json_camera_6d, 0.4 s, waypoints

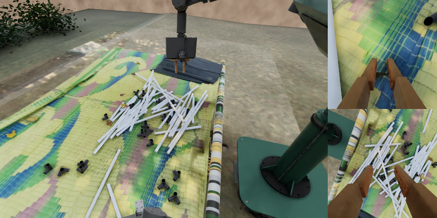R 80 -191 797, 0 94 34, -99 4 -10, 30. L -81 370 568, -15 29 95, 97 -14 20, 14. Camera 668, 0 -77 -64
{"right": {"position": [0.080, -0.191, 0.797], "rotation": [0.106, 0.342, -0.934, -0.994, 0.039, -0.099], "gripper": 0.030}, "left": {"position": [-0.081, 0.370, 0.568], "rotation": [-0.187, -0.948, 0.259, 0.971, -0.138, 0.195], "gripper": 0.014}}

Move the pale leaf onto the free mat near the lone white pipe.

{"right": {"position": [0.080, -0.191, 0.797], "rotation": [0.106, 0.342, -0.934, -0.994, 0.039, -0.099], "gripper": 0.030}, "left": {"position": [-0.076, 0.383, 0.555], "rotation": [-0.195, -0.943, 0.271, 0.971, -0.146, 0.191], "gripper": 0.012}}
